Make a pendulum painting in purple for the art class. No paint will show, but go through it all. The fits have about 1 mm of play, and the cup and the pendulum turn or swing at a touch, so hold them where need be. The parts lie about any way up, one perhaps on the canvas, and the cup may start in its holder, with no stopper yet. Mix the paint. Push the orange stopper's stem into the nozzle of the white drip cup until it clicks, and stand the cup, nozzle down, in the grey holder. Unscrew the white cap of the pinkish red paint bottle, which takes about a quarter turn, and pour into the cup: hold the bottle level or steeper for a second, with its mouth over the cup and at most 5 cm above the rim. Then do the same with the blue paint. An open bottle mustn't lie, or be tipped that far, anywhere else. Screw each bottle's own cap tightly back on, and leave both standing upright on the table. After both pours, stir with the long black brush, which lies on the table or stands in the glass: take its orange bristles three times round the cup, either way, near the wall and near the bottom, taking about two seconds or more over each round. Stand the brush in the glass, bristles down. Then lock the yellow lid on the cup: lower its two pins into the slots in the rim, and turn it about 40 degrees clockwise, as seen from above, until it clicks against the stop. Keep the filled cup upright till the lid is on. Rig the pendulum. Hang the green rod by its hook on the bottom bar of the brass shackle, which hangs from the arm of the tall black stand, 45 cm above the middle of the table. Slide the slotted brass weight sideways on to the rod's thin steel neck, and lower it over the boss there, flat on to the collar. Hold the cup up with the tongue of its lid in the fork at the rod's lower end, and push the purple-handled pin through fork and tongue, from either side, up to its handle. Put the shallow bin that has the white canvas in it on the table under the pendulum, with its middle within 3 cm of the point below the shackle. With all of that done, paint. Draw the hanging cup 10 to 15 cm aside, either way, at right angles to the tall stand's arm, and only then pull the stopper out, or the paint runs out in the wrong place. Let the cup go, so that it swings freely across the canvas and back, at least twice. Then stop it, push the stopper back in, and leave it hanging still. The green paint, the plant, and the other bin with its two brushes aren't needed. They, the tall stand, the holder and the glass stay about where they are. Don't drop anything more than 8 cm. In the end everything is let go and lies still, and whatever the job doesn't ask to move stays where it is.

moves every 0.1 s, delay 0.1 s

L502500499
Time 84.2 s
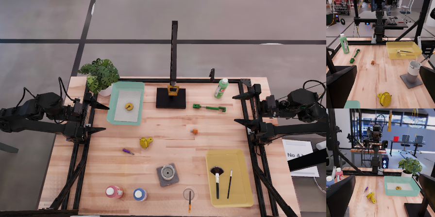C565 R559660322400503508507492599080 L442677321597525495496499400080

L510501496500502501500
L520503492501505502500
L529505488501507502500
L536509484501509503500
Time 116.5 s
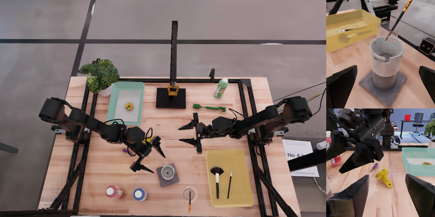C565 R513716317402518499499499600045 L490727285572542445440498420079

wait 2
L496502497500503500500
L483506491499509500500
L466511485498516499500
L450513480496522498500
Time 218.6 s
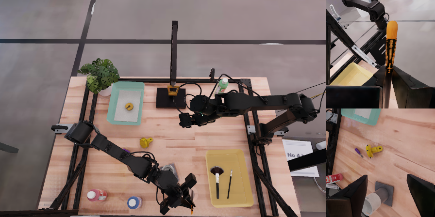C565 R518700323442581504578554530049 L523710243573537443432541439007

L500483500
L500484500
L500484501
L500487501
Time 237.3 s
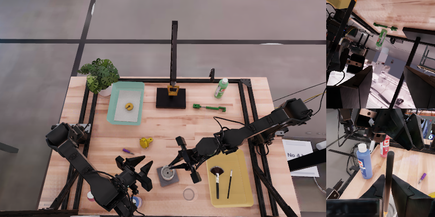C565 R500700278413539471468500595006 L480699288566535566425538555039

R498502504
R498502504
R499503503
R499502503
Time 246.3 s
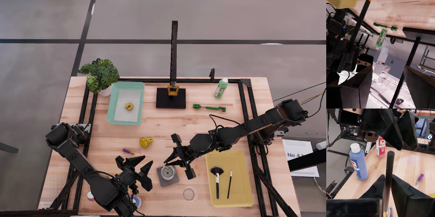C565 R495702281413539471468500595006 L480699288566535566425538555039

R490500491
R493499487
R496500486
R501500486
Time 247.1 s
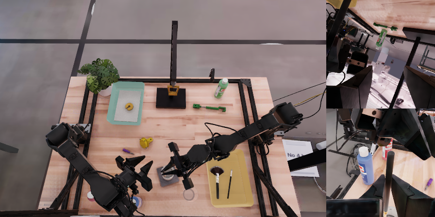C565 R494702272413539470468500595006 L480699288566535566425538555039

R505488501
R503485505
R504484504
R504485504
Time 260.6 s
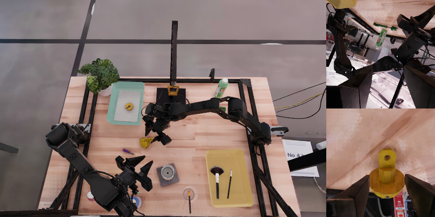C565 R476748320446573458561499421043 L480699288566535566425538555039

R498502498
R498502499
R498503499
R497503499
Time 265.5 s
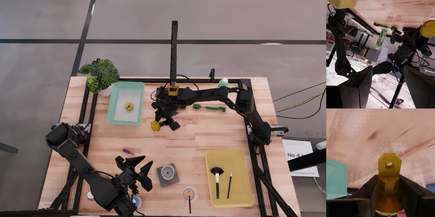C565 R488743337446573458561499421022 L480699288566535566425538555040

hold
hold
hold
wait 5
L501503500492499498540
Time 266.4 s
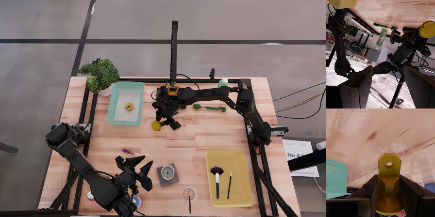C565 R488743337446572457561500421022 L480699288566535566425538555040

L501508499485498496540
L502510499481498495528
L502510499481498494508
L502509498481498494500
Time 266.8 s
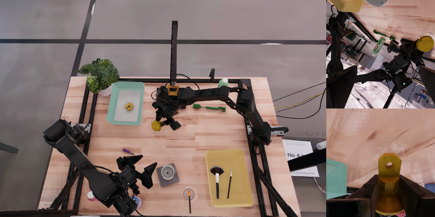C565 R488743337446572457561500421022 L481702288567546559427553542079

L502509498481498494500
L502509497481498494500
L502509498481497494500
L501510498481498495500
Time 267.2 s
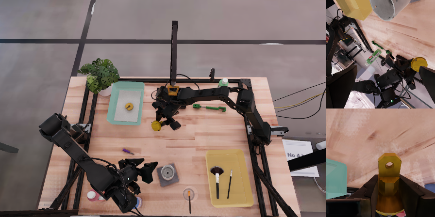C565 R488743337446572457561500421022 L481706287569554548430568523079

L502510498480498494500
L502509498481498494500
L502509498481498494500
L502508497481498494500
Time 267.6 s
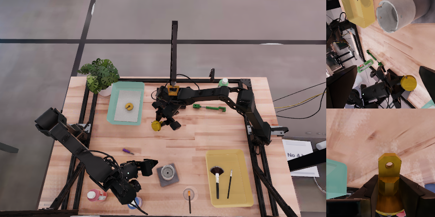C565 R488743337446572457561500421022 L482710287572560535435576502079

L502509497480498494500
L502509498481497495500
L502509498481497494500
L502508497481498494500
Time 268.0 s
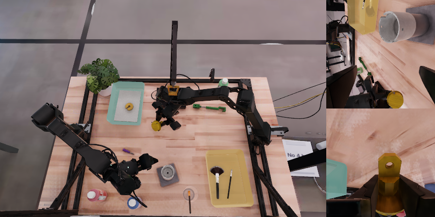C565 R488743337446572457561500421022 L483714286575563522441578478079

L502509497481498494500
L502508498481498494500
L502508497481498494500
L502509497481498494500
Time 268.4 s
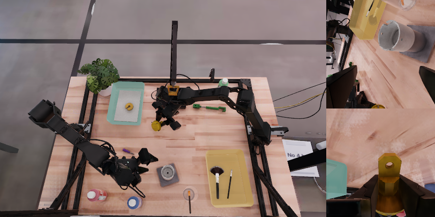C565 R488743337446572457561500421022 L484718284579560508448573456079

L502509498481498494500
L502508498480498494500
L502508498480498494500
L502507498481498494500
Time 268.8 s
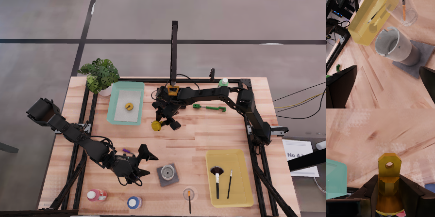C565 R488743337446572457561500421022 L484722283584555495456562435079

L502508497481498494500
L502508498481498494500
L501509498482498495500
L501505499489499497500
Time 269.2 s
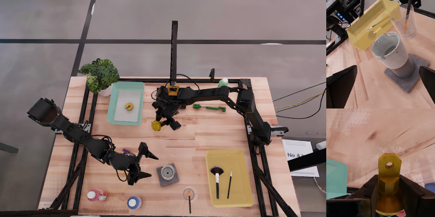C565 R488743337446572457561500421022 L485725282588545486463546419079

L501505499490499497500
L501506499488499496500
L501506499488498496500
L501504498489499496500
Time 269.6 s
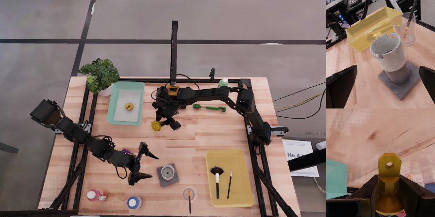C565 R488743337446572457561500421022 L486727282590539481467534412079

L501505499490499497500
L500505499490499497500
L500504499491499498500
L501503499491499498500
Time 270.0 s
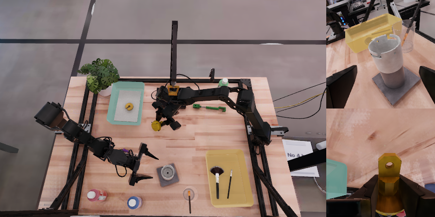C565 R488743337446572457561500421022 L486728281592532478470524408079

L501504500492499497500
L501504500492499497500
L500504499491499497500
L500503499493500498500
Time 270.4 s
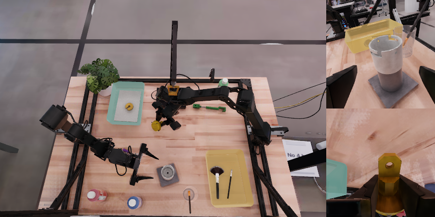C565 R488743337446572457561500421022 L487730281594526477472514405079

L500504499494500498500
L501504499492499498500
L500504499491499498500
L501503500491499498500
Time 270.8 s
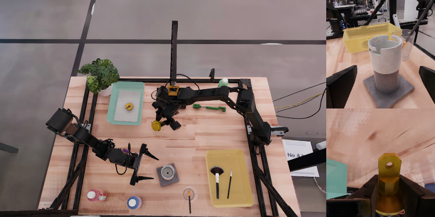C565 R488743337446572457561500421022 L487731280594521475473504404079

L500503499494500498500
L500501500497500499500
hold
hold
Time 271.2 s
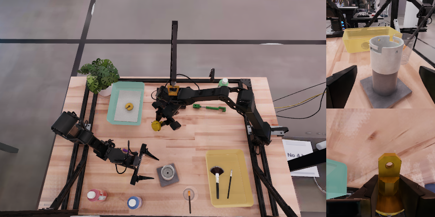C565 R488743337446572457561500421022 L487732281595518475474499403079

hold
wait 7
L506500498
L511500497
L512499498500499499500
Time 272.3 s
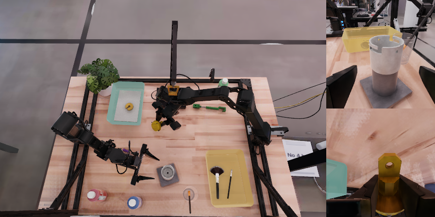C565 R488743337446572457561500421022 L489731280595518474474499403079

L509499499
L508500498
L509500498
L509500498
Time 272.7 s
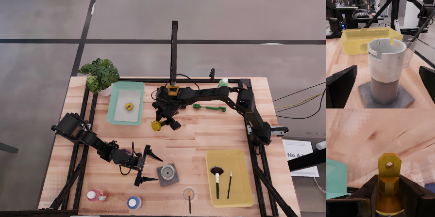C565 R488743337446572457561500421022 L492731279595518475475499403079

L509501498
L508502498
L505501499
L505501499
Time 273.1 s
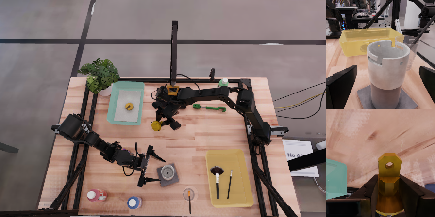C565 R488743337446572457561500421022 L495732278595518475475499403079

L506501499
L507501498499500499500
L506501498
L506501499
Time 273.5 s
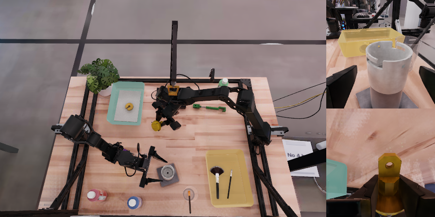C565 R488743337446572457561500421022 L497732278595517475475498403079

L505500499
L505501499
L505500499
L505501499
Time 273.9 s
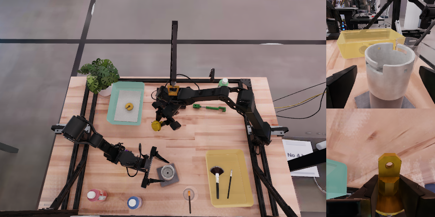C565 R488743337446572457561499421022 L499732277595517475475498403079

L504501499
L504501499
L504502499
L505500498
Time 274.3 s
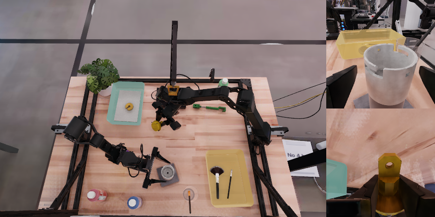C565 R488743337446572457561499421022 L501733277595517475475498403079

L505501499
L505500500
L504500500
L502501499500500500466
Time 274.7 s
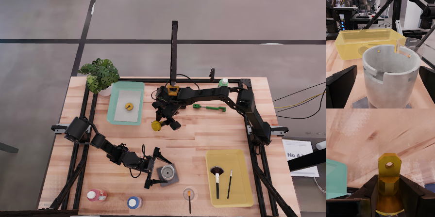C565 R488743337446572457561499421022 L502733277595517475475498403079

L501501499500500500466
L500501500500500501477
L500499500500500500488
L500500500500500500488
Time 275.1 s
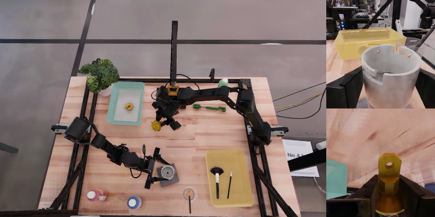C565 R488743337446572457561499421022 L502733276595517475475498403058

L500500500500500500488
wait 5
R500499499501499501490
R500496497503497504490
R500492495505493508490
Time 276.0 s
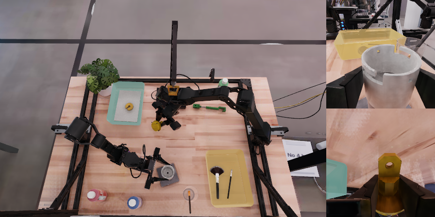C565 R488742337445572458562501422022 L502733276595517475475498403058

R498486492509489512490
R498482489512486516490
R499478486514484520490
R500476485516482523490
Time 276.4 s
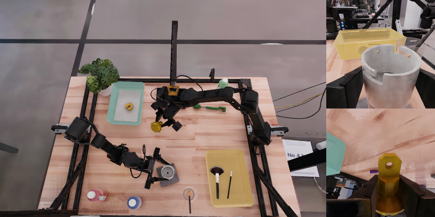C565 R487736333438566457572526436022 L502733276595517475475498403058

R502473484518481525490
R504471482521481527490
R506470480523480528490
R508469480524480529490
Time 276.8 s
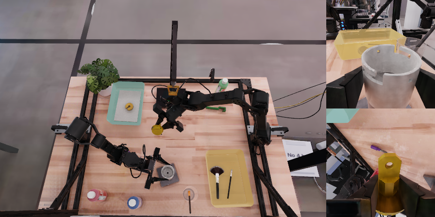C565 R488724326428554455569566470022 L502733276595517475475498403058

R510469480524481530490
R512469480524483531490
R515471479524484530490
R517472480524485529490
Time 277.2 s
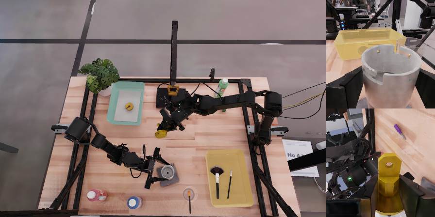C565 R491712318421538451537592511022 L502733276595517475475498403058

R517473481523487528490
R517476483521489526490
R517480485519491523490
R515483487516493520490
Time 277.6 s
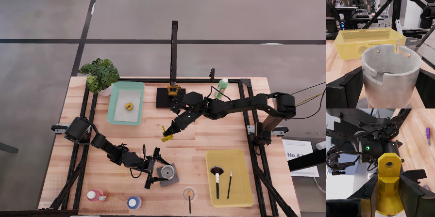C565 R498702311419525447499590543022 L502733276595517475475498403058

R513485490513494517490
R510490492509496512490
R506494495505498507490
R503498498502499503490
